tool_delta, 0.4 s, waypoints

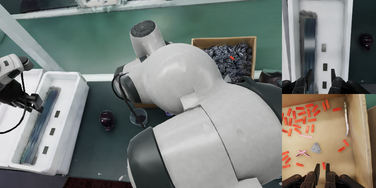R -117 828 465, 0 100 1, 97 0 -26, 16. L -528 647 355, 0 100 0, 98 0 -18, 40. Camera 866, -22 85 48, 97 25 0

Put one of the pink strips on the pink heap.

R511480496499499546499 L500500500500500500499
